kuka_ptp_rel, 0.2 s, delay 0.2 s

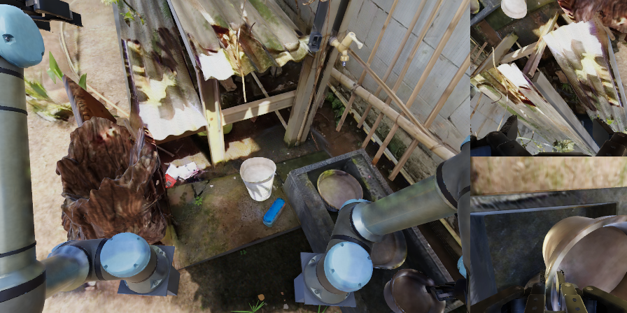R joints -26 -77 135 -133 -87 -133, -9 -667 269, 16 21 -96, -32 94 15, 13. L joints 97 -116 82 -99 -112 3, 374 386 956, 67 -29 -68, 16 96 -24, 88. Camera -163 -15 1269, 55 4 -83, 5 -100 -1

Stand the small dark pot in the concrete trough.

R: PTP_REL {A1 -0.10, A2 2.00, A3 0.56, A4 -2.54, A5 -0.02, A6 -0.10}
R: GRIP(0.4)
